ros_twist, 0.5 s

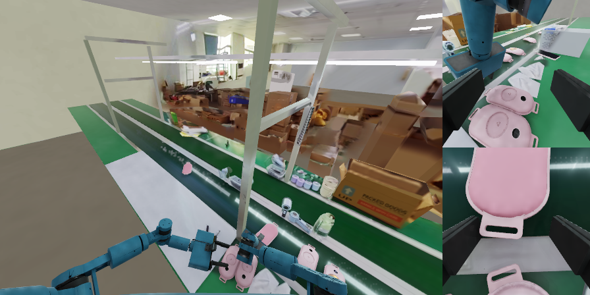R 529 -228 27, 34 -34 -88, -71 -71 0, 71. L 403 -30 184, -11 -96 -24, -99 13 -6, 68. Base. Camera 53 -4 949, 87 0 -50, 0 -100 1

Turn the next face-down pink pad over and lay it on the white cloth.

right_twist: {linear: {x: 0.000, y: -0.001, z: -0.003}, angular: {x: 0.00, y: 0.00, z: -0.01}}
right_gripper: {position: 0.016}
left_twist: {linear: {x: 0.000, y: 0.000, z: 0.000}, angular: {x: 0.00, y: 0.00, z: 0.00}}
left_gripper: {position: 0.067}
cmd_vel: {linear: {x: 0.000, y: 0.000}, angular: {z: 0.000}}
